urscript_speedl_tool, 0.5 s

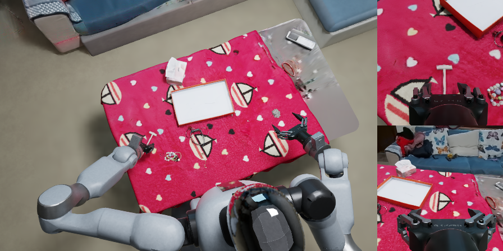R 403 1241 318, -39 58 71, 86 -3 50, 102. L -210 1450 255, 19 90 40, 90 0 -43, 60. Camera 1479, 0 97 23, 100 0 0

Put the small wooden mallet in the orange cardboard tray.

speedl(in_tool([0.000, 0.000, 0.000, 0.00, 0.00, 0.00]), a=5) # right
rq_move(0) # right
speedl(in_tool([-0.009, 0.001, 0.026, -0.01, -0.01, 0.01]), a=5) # left
rq_move(180) # left
